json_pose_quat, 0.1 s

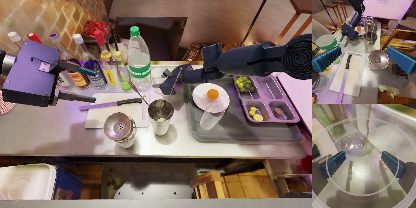R 655 -8 47, 45 64 -62, 82 -58 0, 74. L 423 188 297, 14 -80 -59, -98 -19 2, 92. Base. Head 0 57. Camera 153 3 618, 54 1 -84, -1 -100 -1
{"right": {"position": [0.655, -0.008, 0.047], "rotation": [0.199, -0.799, -0.415, -0.387], "gripper": 0.074}, "left": {"position": [0.423, 0.188, 0.297], "rotation": [0.296, 0.691, -0.563, 0.343], "gripper": 0.092}, "base": [0.000, 0.000, 0.000], "head": [-0.001, 1.000]}

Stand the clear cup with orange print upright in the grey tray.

{"right": {"position": [0.653, -0.018, 0.074], "rotation": [0.199, -0.799, -0.416, -0.385], "gripper": 0.033}, "left": {"rotation": [0.296, 0.691, -0.562, 0.343]}, "base": [0.000, 0.000, 0.001]}
